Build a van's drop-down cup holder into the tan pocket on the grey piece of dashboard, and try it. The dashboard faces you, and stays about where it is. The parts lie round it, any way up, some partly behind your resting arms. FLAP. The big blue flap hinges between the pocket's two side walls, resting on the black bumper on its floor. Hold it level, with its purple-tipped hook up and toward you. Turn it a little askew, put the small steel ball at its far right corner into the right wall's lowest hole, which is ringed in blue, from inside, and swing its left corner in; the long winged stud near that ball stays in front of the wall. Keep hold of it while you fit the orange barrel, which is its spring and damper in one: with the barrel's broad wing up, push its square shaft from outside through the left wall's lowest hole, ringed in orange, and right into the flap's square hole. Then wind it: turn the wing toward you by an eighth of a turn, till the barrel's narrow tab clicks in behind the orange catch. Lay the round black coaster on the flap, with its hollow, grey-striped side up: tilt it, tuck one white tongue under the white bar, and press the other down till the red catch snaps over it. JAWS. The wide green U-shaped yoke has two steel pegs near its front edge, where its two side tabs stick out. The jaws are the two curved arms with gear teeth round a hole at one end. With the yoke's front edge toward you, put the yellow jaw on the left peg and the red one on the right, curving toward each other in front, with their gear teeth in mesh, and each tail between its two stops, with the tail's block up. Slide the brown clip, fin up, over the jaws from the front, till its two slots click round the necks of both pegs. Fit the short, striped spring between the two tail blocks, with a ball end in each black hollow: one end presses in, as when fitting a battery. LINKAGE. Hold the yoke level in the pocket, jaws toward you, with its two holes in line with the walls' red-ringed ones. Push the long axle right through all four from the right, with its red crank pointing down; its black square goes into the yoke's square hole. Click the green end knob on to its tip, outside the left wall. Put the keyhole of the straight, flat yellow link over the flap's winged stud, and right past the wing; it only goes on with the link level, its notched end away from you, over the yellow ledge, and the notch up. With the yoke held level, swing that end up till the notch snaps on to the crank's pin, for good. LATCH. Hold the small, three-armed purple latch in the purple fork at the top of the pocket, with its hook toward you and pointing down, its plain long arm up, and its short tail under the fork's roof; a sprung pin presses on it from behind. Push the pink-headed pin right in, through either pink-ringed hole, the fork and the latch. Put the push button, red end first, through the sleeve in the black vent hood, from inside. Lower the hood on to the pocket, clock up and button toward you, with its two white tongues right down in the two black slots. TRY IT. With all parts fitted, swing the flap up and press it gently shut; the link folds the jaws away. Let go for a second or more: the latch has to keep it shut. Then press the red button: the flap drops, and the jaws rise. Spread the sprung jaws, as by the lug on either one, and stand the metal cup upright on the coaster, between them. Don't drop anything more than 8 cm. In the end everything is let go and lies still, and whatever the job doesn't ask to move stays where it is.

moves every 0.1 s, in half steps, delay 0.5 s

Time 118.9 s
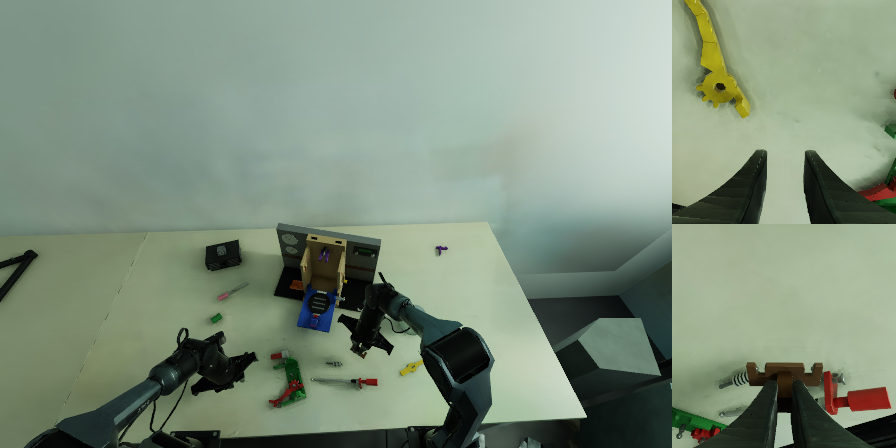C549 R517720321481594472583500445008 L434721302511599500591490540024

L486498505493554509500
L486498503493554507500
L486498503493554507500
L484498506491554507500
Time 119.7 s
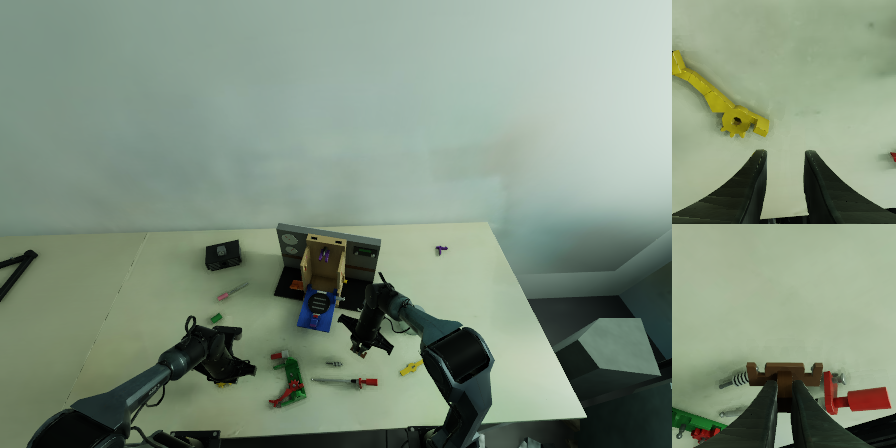C549 R517720321481594472583500445008 L430720303501600492599498487024

L490498503492532503500
L494500503494518503500
L498500502496510500500
hold
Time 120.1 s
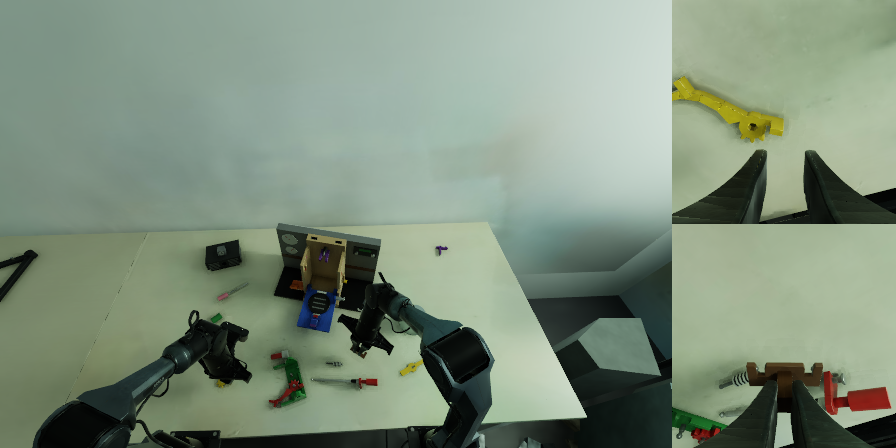C549 R517720321481594472583500445008 L427719304493599488590501457024

hold
hold
hold
hold
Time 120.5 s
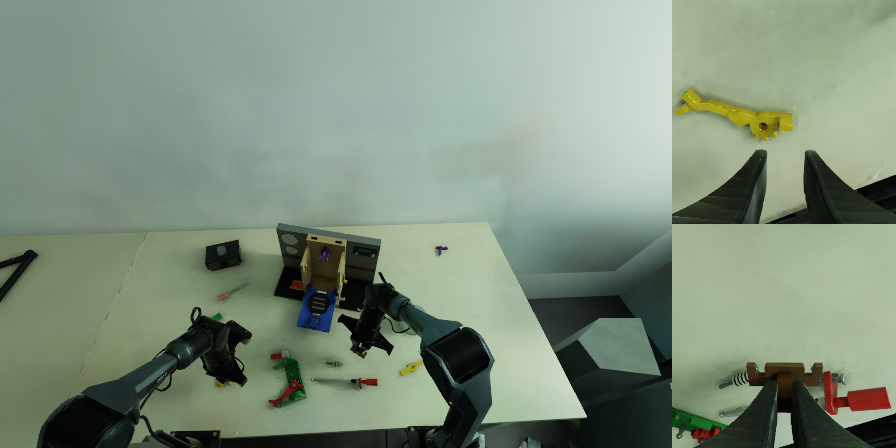C549 R517720321481594472583500445008 L426719304491599486584500446024

hold
hold
hold
hold
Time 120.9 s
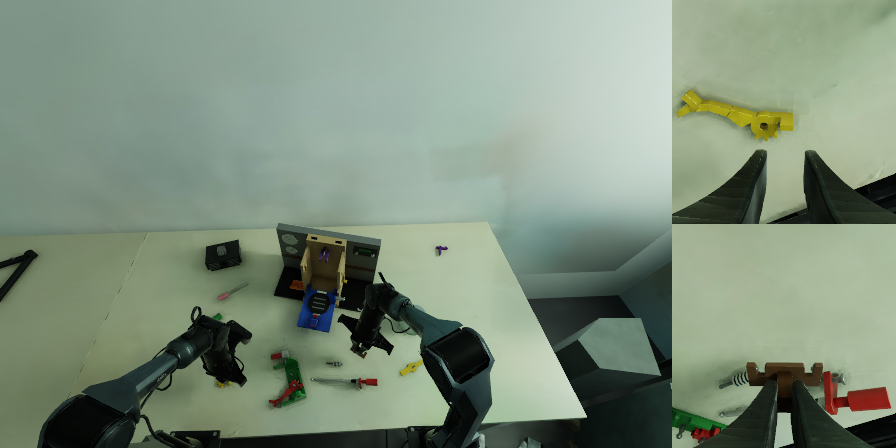C549 R517720321481594472583500445008 L426719304490599486584500445024

L500516498
L500532496
L497550494
L497562494
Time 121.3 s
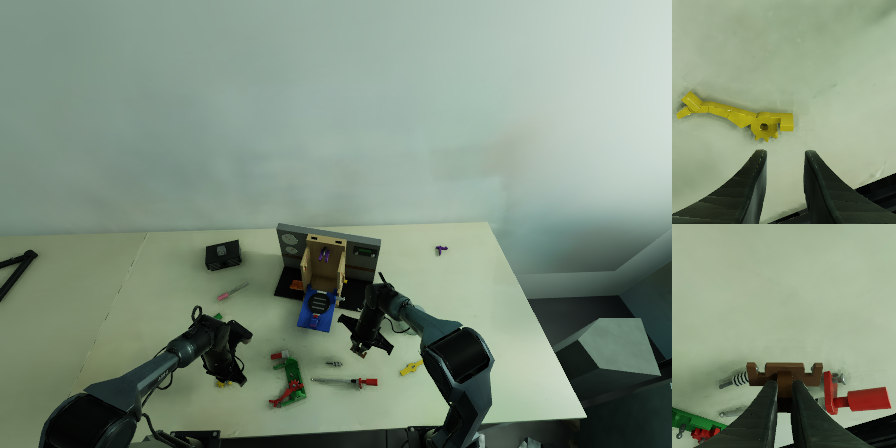C549 R517720321481594472583500445008 L426719304490598485583500445024

L497556494
L497546494
L498530496
L498518496
L498510498
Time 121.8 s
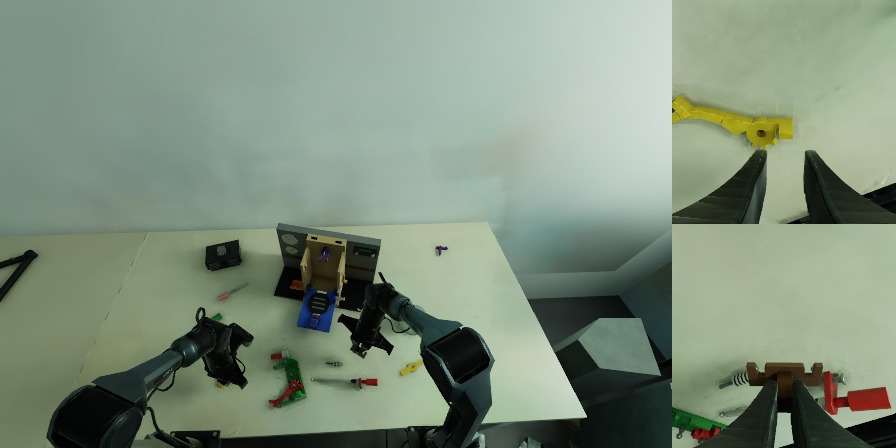C549 R517720321481594472583500445008 L425725303490598484583499445024

L498506498
L498506496
L498506496
L498504496502498502475
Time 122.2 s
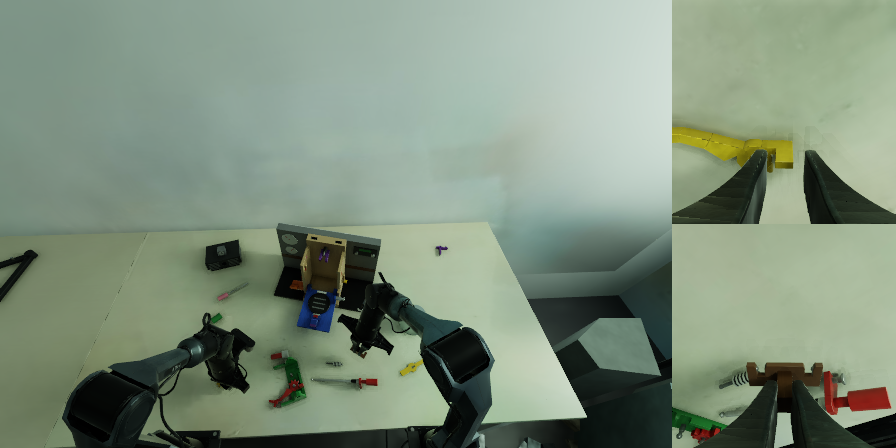C549 R517720321481594472583500445008 L425730303491598485583499444024

L498504496502498502475
L498502498502498502490
L498502498500500500491
L498500498500500500491
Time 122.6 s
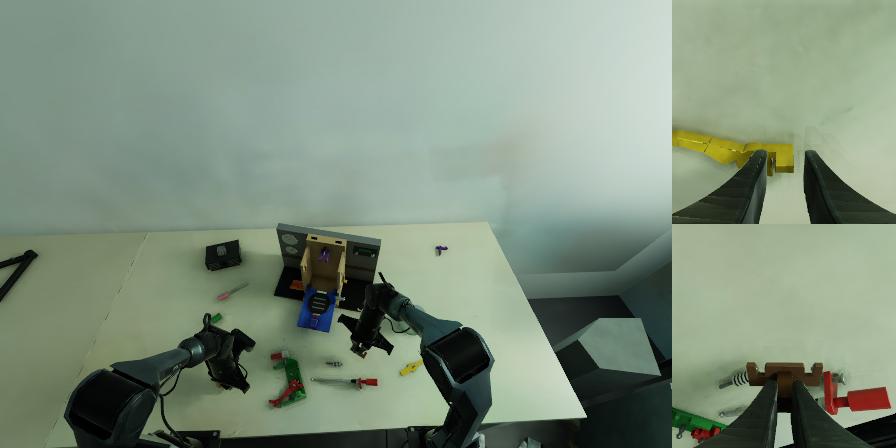C549 R517720321481594472583500445008 L425731303491598485583499444024

hold
hold
L500482498
L500462496
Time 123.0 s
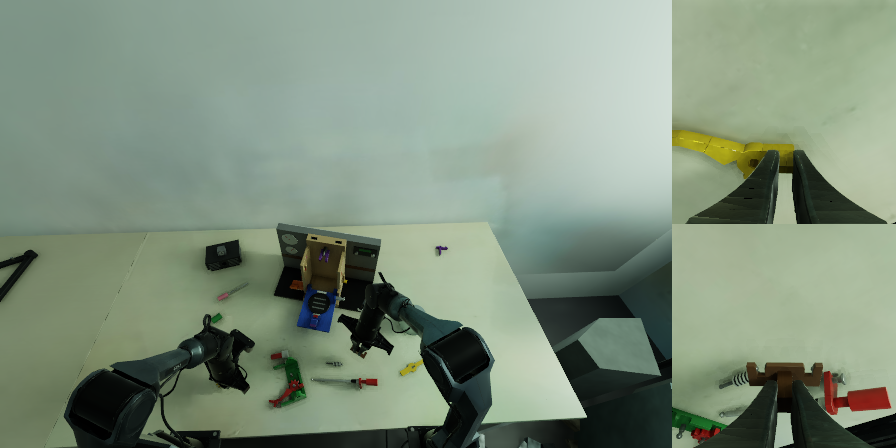C549 R517720321481594472583500445008 L425731303490598485584500446010

L500444498
L502434500
L503452506
L503472506
L505484506
L505488508
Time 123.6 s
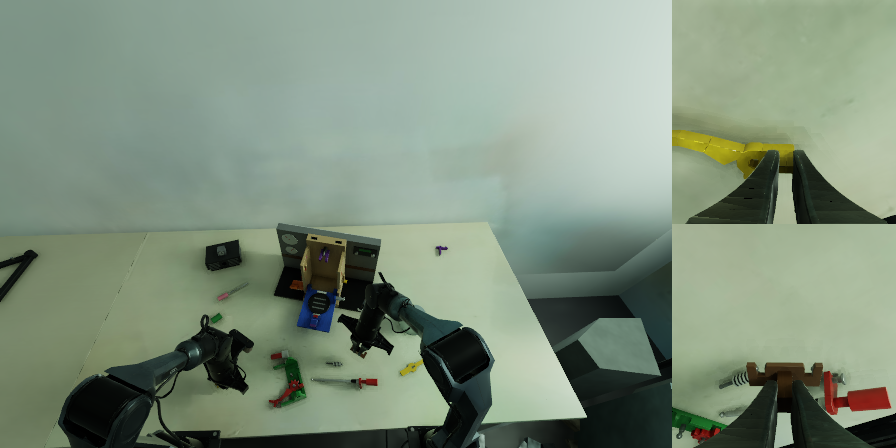C549 R517720321481594472583500445008 L425729302490598485584500446010

L505488508
L505492506
L502494502
hold
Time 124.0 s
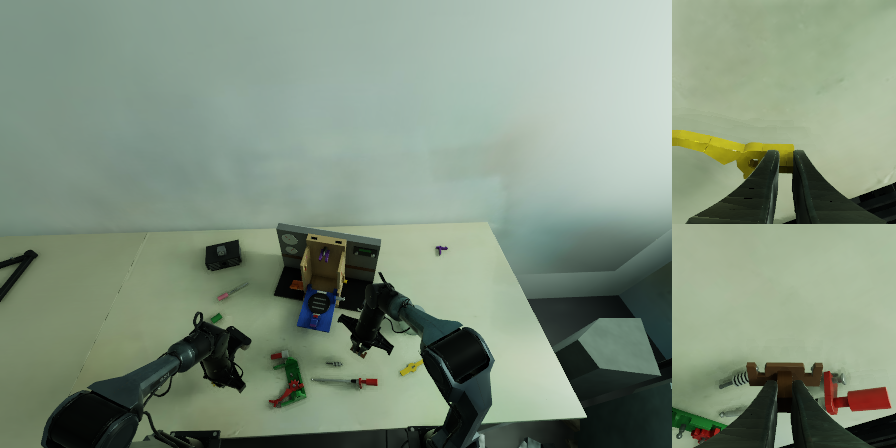C549 R517720321481594472583500445008 L424723302490598485584500446010

hold
hold
hold
L512500503500494500491
